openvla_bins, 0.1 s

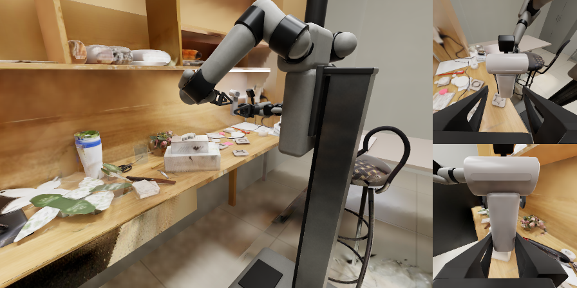R 91 -169 1093, -94 12 -33, -35 -30 89, 36. L 57 -215 1065, 89 19 42, 35 31 -88, 65. Camera 456, 0 -95 -33

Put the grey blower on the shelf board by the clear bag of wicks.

128 128 128 128 128 128 0 132 129 130 128 128 128 184
